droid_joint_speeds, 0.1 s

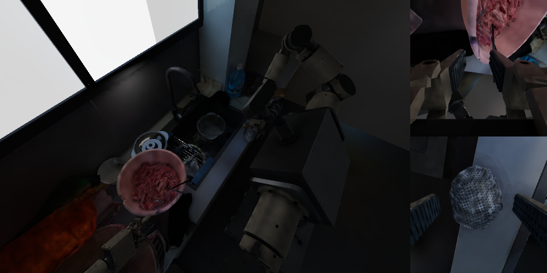R joints 71 93 -48 -106 105 30 -12, 237 -240 231, 5 15 -99, 97 25 9, 76. L joints -25 34 -56 -74 -112 104 -62, 361 481 384, 8 -72 -68, 58 -52 62, 29. Camera 130 418 1132, 32 -45 -84, -82 -58 0

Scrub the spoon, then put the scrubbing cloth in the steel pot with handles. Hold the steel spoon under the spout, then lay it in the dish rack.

[0.00, 0.00, 0.00, 0.00, 0.00, 0.00, 0.00, 0.00, 0.51, 0.29, -0.03, -0.43, 0.27, -0.50, -0.24, 0.63]
